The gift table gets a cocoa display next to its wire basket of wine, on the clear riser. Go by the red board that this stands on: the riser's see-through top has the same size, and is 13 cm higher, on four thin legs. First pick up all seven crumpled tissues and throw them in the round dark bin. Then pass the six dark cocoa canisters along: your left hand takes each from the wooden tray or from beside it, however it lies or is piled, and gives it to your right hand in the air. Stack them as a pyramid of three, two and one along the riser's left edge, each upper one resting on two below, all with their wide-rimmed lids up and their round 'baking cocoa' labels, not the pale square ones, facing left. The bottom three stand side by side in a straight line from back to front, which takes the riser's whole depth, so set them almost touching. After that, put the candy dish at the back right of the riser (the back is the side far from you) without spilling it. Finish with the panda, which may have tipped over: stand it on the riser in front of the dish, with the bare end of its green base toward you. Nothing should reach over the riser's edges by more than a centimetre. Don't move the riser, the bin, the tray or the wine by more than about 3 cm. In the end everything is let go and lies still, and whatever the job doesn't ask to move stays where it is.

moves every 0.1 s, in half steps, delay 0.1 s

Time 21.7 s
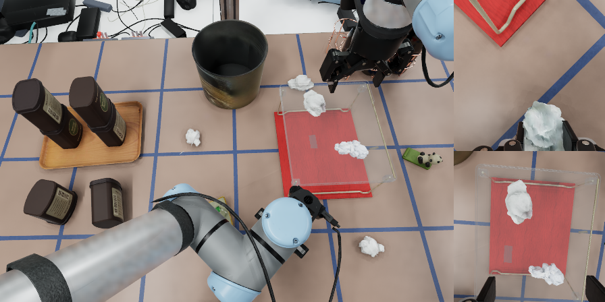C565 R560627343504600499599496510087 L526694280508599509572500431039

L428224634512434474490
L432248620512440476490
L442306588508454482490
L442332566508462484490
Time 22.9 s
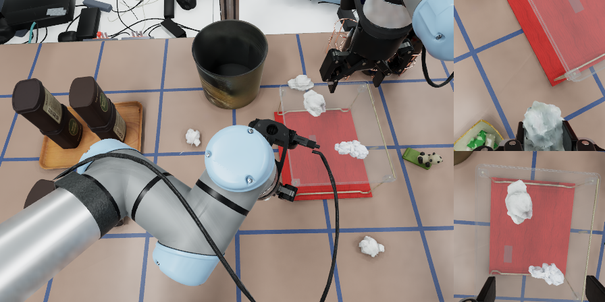C565 R560627343504600499599496510087 L515653299517597520591492458039

L502494528502494498490
L508486604504478490490
L508478712510454480490
L494474828514430468490
L490480788512438472490
L486488718510454480490
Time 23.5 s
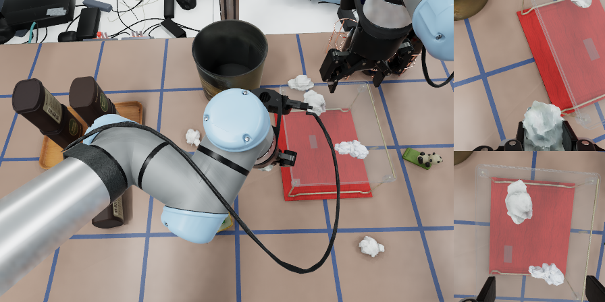C565 R560627343504600499599496510087 L515650326521594527596485477039

L460492766512444474490
L464496702510458480490
L428498784514440472490
L438502722510452478490
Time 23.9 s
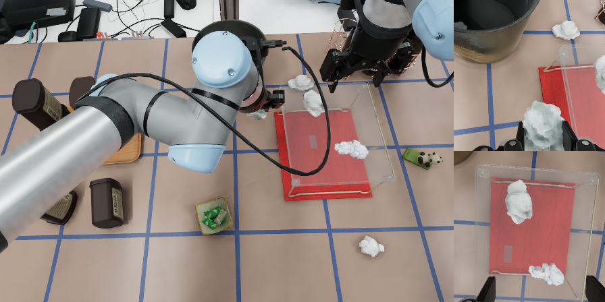C565 R560627343504600499599496510087 L512649354523590536597477496039

L406506770514442472490
L424508704510456478490
L406512716512454476490
L412512680510462480490
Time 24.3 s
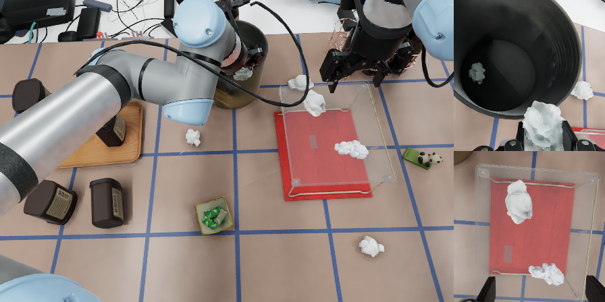C565 R560627343504600499599496510087 L502649382523586546593467515038

L432510634508472486490
L454508586506482490490
L474506548504490494490
L486506524502494498490
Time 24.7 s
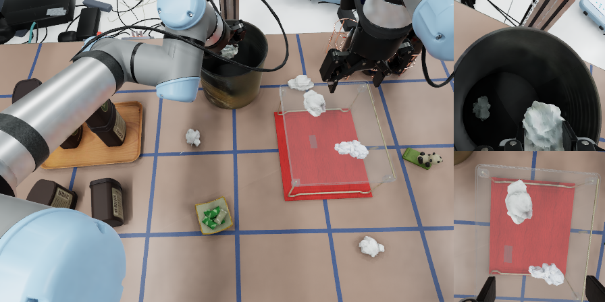C565 R560627343504600499599496510087 L495650397523583551589461524038

L494504512
L496504506
L498504504
L498504502
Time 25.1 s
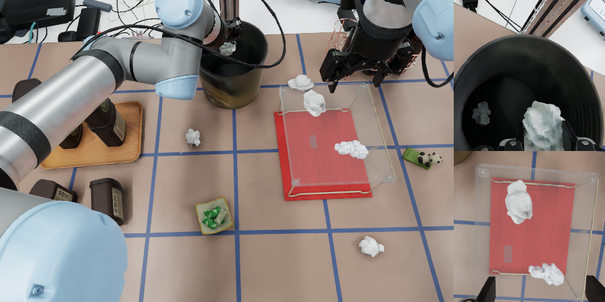C565 R560627343504600499599496510087 L494650399522583552588460525038

L498504502
hold
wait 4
L500498500500500500540
L500494500500500500540
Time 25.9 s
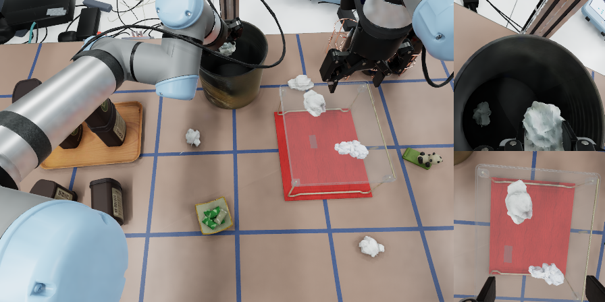C565 R560627343504600499599496510087 L494650399522583552588460525038

L500494500500500500540
L500494500500500500540
L500496498500500500540
L500496498500500500528
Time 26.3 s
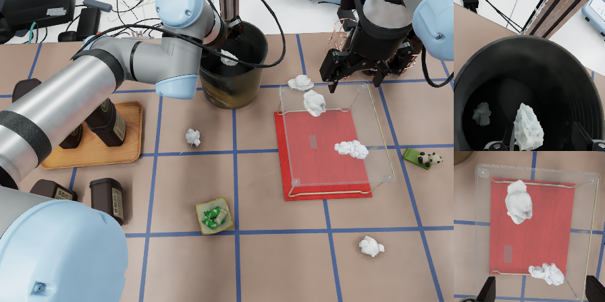C565 R560627343504600499599496510087 L494650399522583552588460525075

L500496498500500500512
L500496498500500500509
L500496498500500500505
L500496498
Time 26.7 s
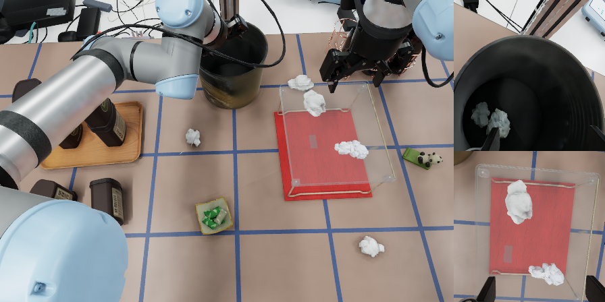C565 R560627343504600499599496510087 L494650399522583552588460525087

L500496500
L500496500
hold
hold
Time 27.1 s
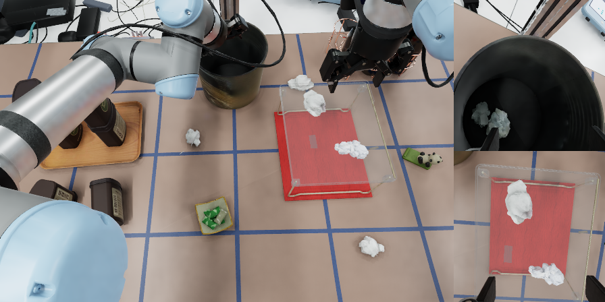C565 R560627343504600499599496510087 L494650399522583552588461525087

hold
L496494494498500500500
L486482476492496500500
L468466446486492500500
L446448408476484502500
L426432366466478502500
L406420324458472504500
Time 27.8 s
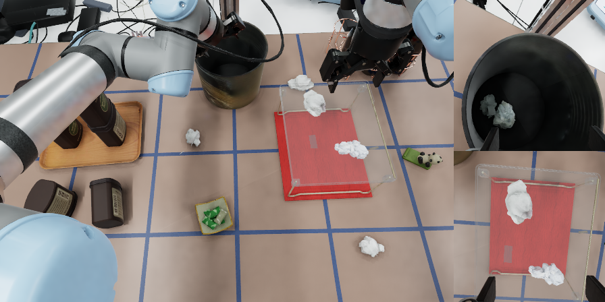C565 R560627343504600499599496510087 L490646394520585548587462530087

L392412284452468506500
L414432322462474506500
L408432298460472508500
L404432276458470508500
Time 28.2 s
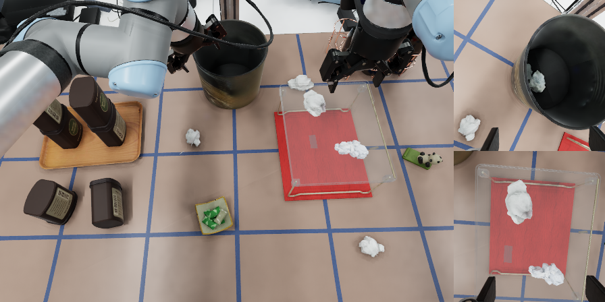C565 R560627343504600499599496510087 L479635372514593534584470546087

L424448318466476508500
L418448292462472508500
L416450278462472510500
L414452262460470510500
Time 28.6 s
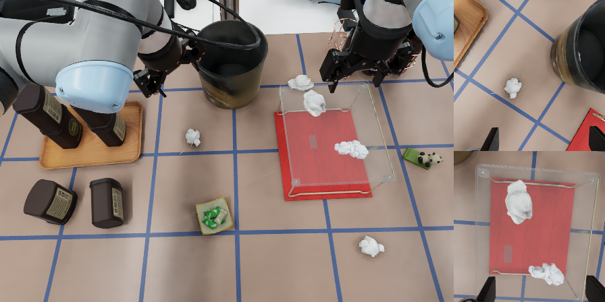C565 R560627343504600499599496510087 L468627345507598519578483561087

L432464310468478508500
L440470320470480508500
L450478346476482508500
L460484376480486506500
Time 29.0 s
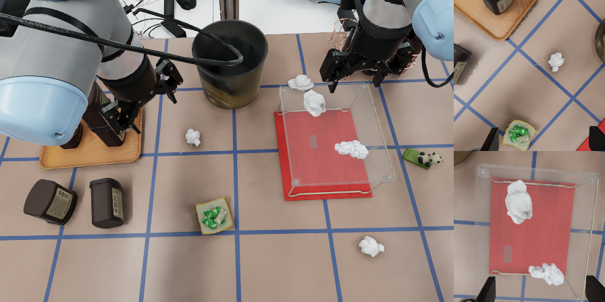C565 R560627343504600499599496510087 L460622323503600507572493569087

L472492412486490504500
L484496446492494502500
L492500472
L496502486
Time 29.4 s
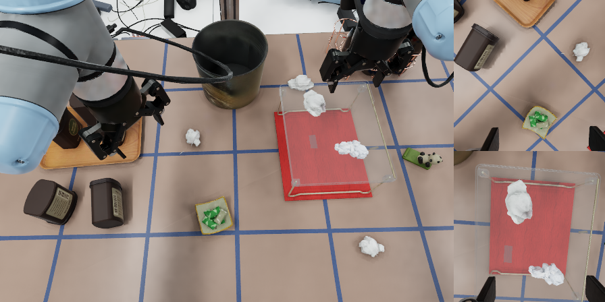C565 R560627343504600499599496510087 L456620311500600501569499573087

L498504494
L498504496
L498504498
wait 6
R490534528500496502500
R470614582502490504500
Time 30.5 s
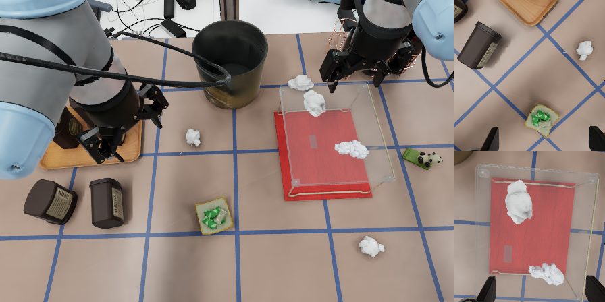C565 R560627343504600499599496510087 L456621310500600500568500573087

R450694630502482508500
R454678616502484508500
R454678606502484508500
R468624568500490504500
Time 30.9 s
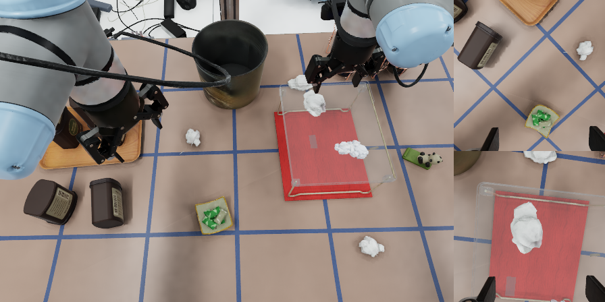C565 R556644355502600500599498515087 L456621310500600500568500573087

R480582542500494502500
R488546522
R494524510
R496512506
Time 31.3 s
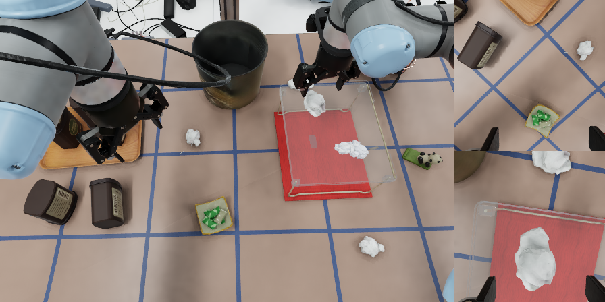C565 R553656362500600500598500518087 L456621310500600500568500573087

R498506502
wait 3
R498514502500494500500
R498526502500486500500
R496534502500482500500
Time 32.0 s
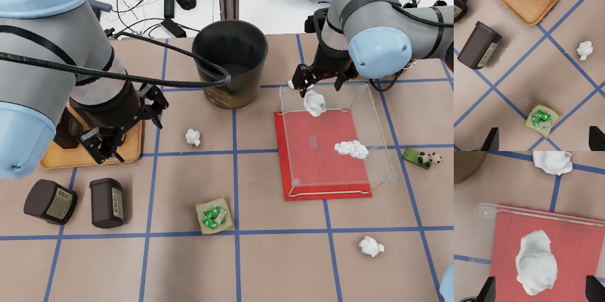C565 R553657362500600500598500519087 L456621310500600500568500573087

R496540502500484500500
R498542500500488500500
R498542500500492500500
R500536500
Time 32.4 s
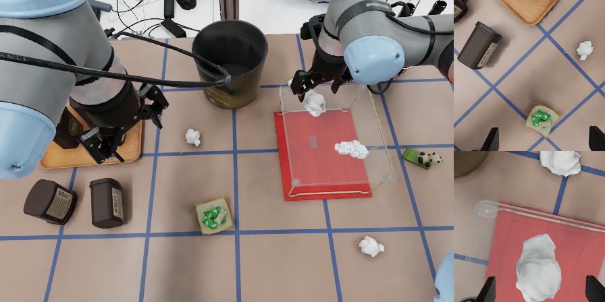C565 R552662362500600500597500526087 L456621310500600500568500573087

R500534500
R500532500
R500528500
R500520500500500500460
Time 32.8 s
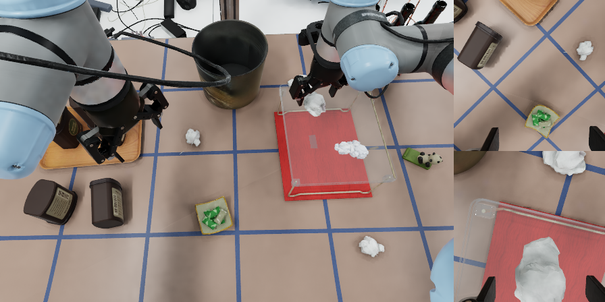C565 R552666362500600500596500527087 L456621310500600500568500573087

R500514500500500500460
R500508500500500500460
R500504500
R500502500500500500460
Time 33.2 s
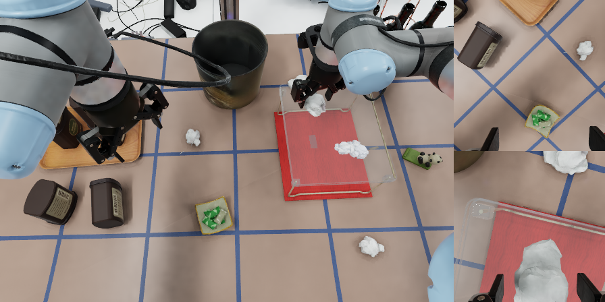C565 R552667362500600500596500527066 L456621310500600500568500573087

R500502500500500500460
R500502500500500500460
R500500500500500500460
R500500500500500500460
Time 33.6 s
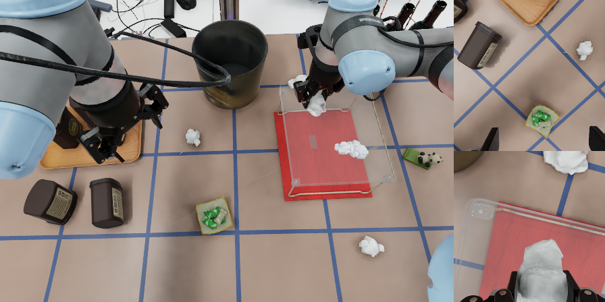C565 R552668362500600500596500527047 L456621310500600500568500573087

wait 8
R500502500
hold
hold
hold
R500490500
R500478500
R500466500
R500454500
R500446502
R500456500
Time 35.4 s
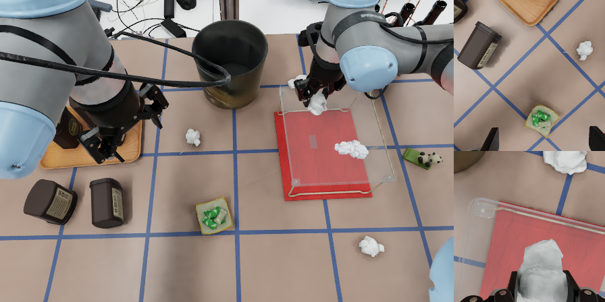C565 R552664362500600500596500527047 L456621310500600500568500573087

R500468500
R500480500
R500486502
R500490502
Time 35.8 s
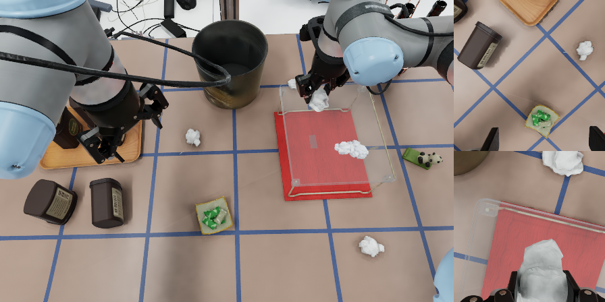C565 R552661362500600500596500527047 L456621310500600500568500573087

R500492502
R500494502
hold
hold
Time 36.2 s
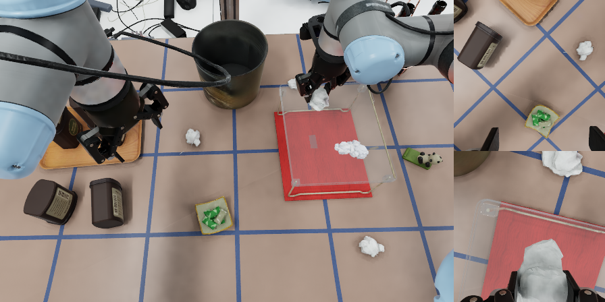C565 R552661362500600500596500527047 L456621310500600500568500573087

R488496516504498502490
R452488558516494506490
R400474616534490510490
R338456672552484516490
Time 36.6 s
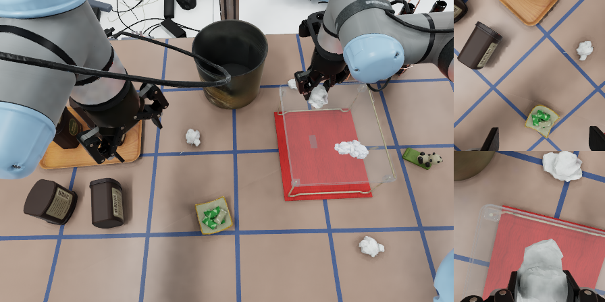C565 R549659366499600504596500528047 L456621310500600500568500573087

R356462650546486514490
R314444670556484518490
R282428672560480524490
R320440636550484520490
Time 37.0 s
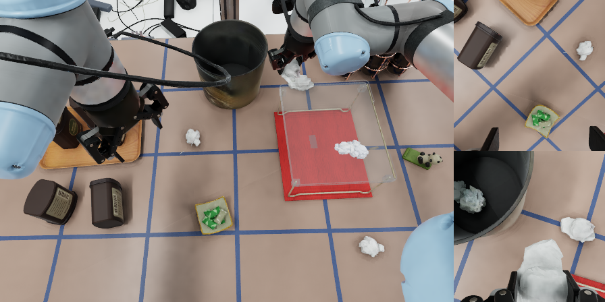C565 R532654384493597523594499533047 L456621310500600500568500573087

R300430630552482522490
R308432608548482522490
R334440584540484520490
R378458558528488514490
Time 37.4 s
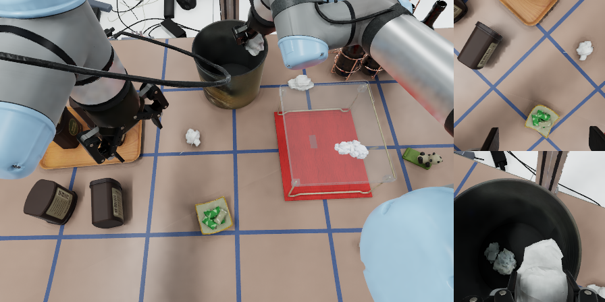C565 R505644402480587545591500541047 L456621310500600500568500573087

R424476534518494510490
R460490518510496506490
R480500508
R490504504
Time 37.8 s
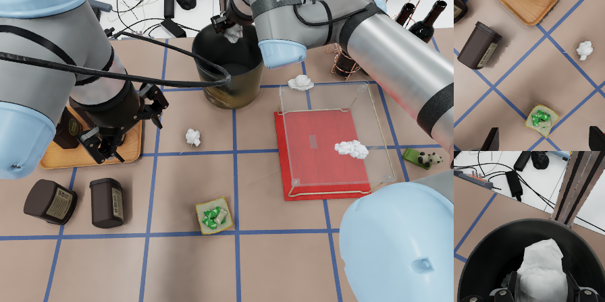C565 R497640406475583551590500544047 L456621310500600500568500573087

R496506502
R498506500
R498508500
R500508500
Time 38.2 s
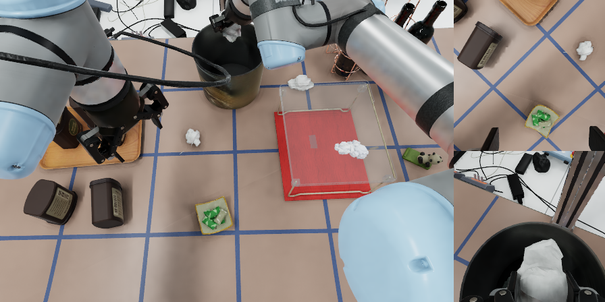C565 R496640407475582551590500544047 L456621310500600500568500573087

R500508500
R500508500
R500508500
R500508500
R500508500
R500506500
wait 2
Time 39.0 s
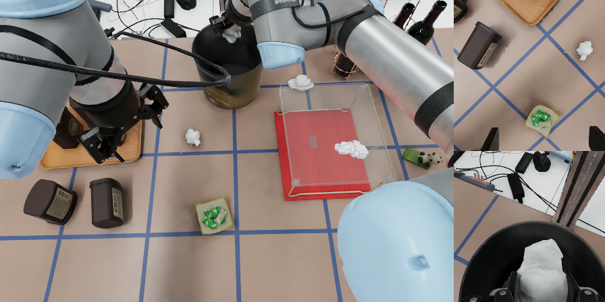C565 R496641407475582551590500544047 L456621310500600500568500573087

hold
hold
hold
R500494500500500500540
R500492500500500500540
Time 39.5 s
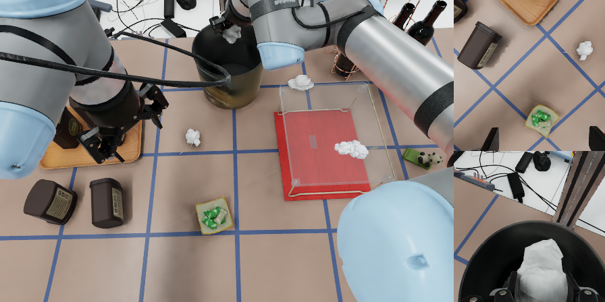C565 R496641407475582551590500544047 L456621310500600500568500573087

R500492498500500500540
R500492500500500500540
R500492500500500500535
R500490500500500500519
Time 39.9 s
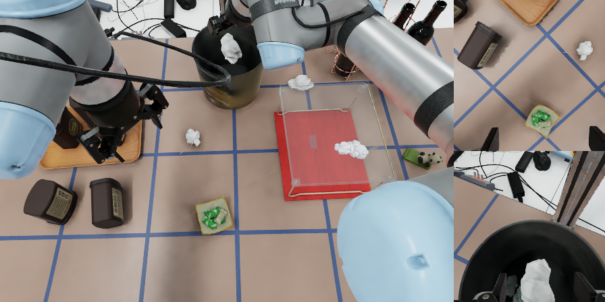C565 R496641406475583550590500544076 L456621310500600500568500573087

R500492500
R500492500
R500492500
R500492500
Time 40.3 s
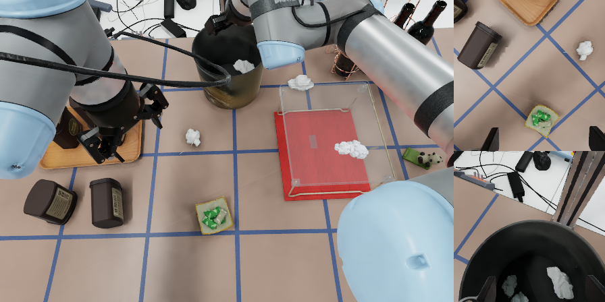C565 R496641406475583550590500544087 L456621310500600500568500573087

R500492500
R500492500
R500494500
hold
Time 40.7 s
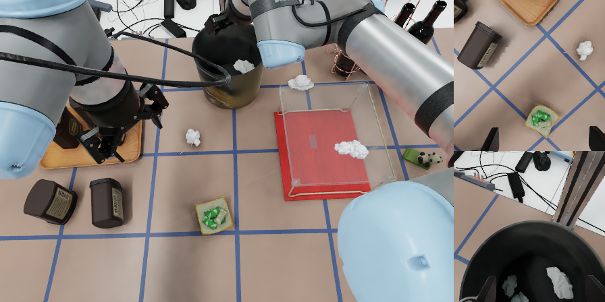C565 R496640406475583550590500544087 L456621310500600500568500573087

hold
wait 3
R510504496500500498500
R540506482496496492500
R584510462492492484500
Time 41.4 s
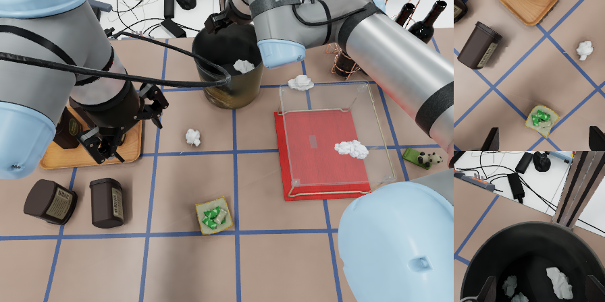C565 R496640406475583550590500544087 L456621310500600500568500573087

R634516432486486474500
R682522396478480466500
R720530358472474460500
R678526380476478468500
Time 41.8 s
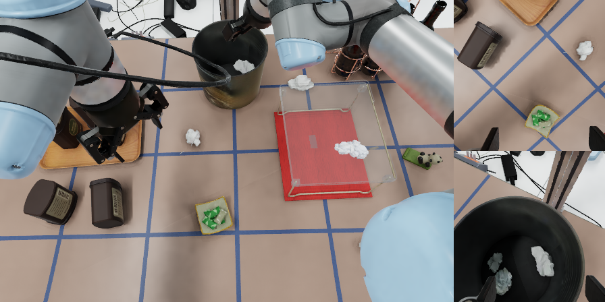C565 R514642398482588544586493550087 L456621310500600500568500573087

R692532350472474466500
R700540318468468466500
R660534348472474474500
R670540316468470474500
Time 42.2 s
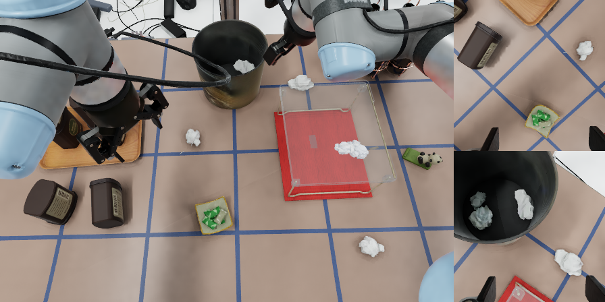C565 R537645379491595531578488561087 L456621310500600500568500573087

R668546290464466476500
R632538328470472482500
R630544308468470484500
R620546300466470488500
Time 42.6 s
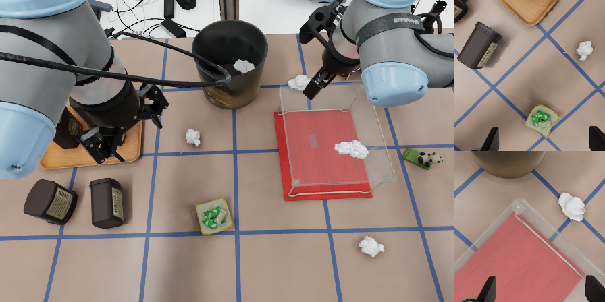C565 R555650357496598518569489572087 L456621310500600500568500573087

R612548296466470490500
R596546310468472492500
R570538350474478494500
R544526398482486496500
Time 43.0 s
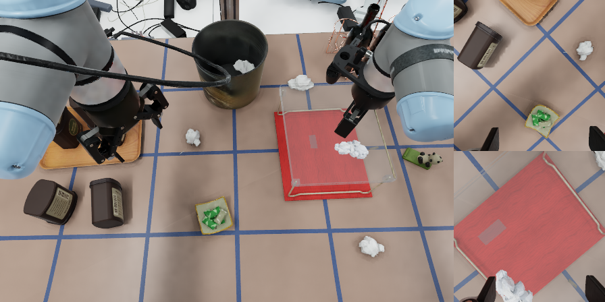C565 R568655334499600504560497580087 L456621310500600500568500573087

R524516440490492498500
R512510468494496500500
R506506484
R504504490
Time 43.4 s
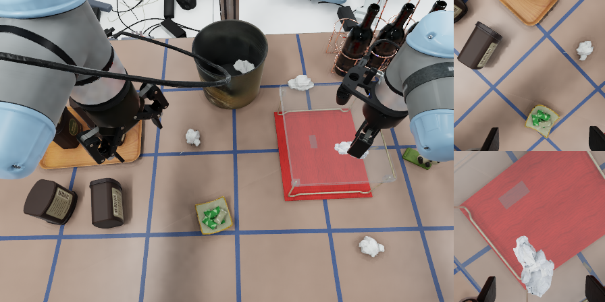C565 R571656328500600500557500582087 L456621310500600500568500573087

R502504494
R500502496
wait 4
R500514500500492500500
R500526500500486500500
R500534500500482500500
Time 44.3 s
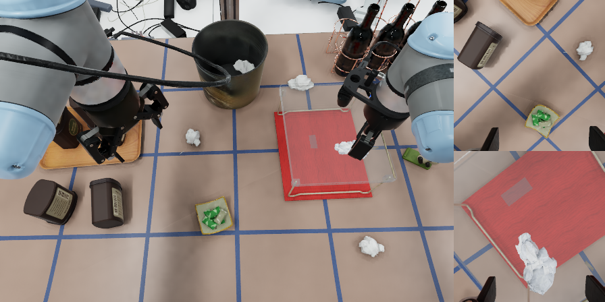C565 R571657327500600500555500583087 L456621310500600500568500573087

R500542500500484500500
R500544500500488500500
R500544502500492500500
R500538502
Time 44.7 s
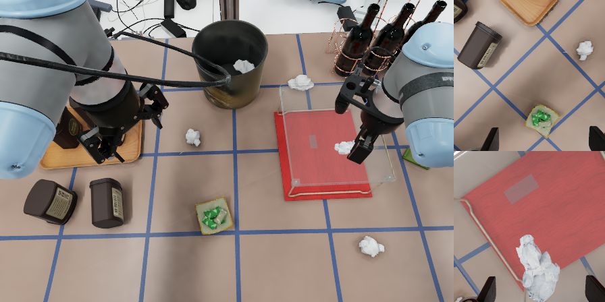C565 R571662327500600500550500587087 L456621310500600500568500573087

R500536502
R500534500
R500528500
R500522500500500500460
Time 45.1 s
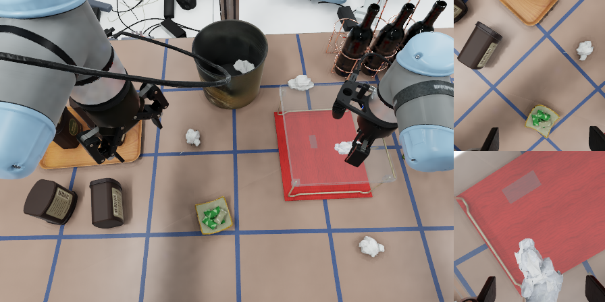C565 R571665327500600500549500587087 L456621310500600500568500573087

R500514500500500500460
R500508500500500500460
R500506500
R500504500500500500460
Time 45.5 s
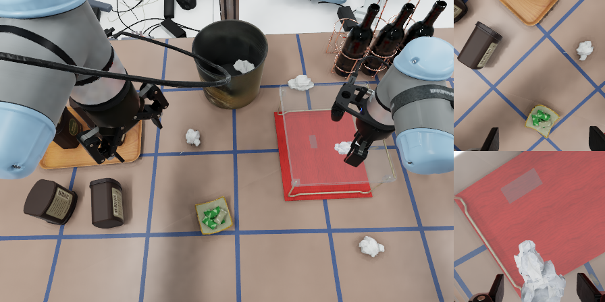C565 R571667327500600500549500587058 L456621310500600500568500573087

R500504500500500500460
R500502500500500500460
R500502502500500500460
R500502502500500500463
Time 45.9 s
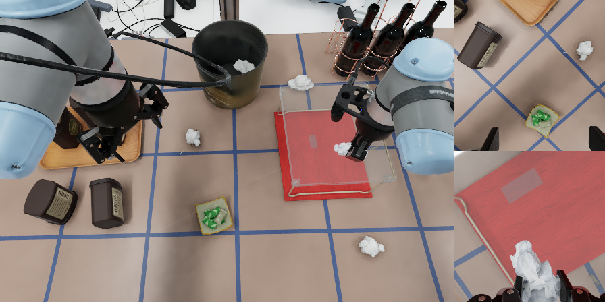C565 R571667327500600500549500587034 L456621310500600500568500573087

R500502500500500500468
R500502500500500500469
R500502500500500500469
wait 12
R500490500
R500478500
R500466500
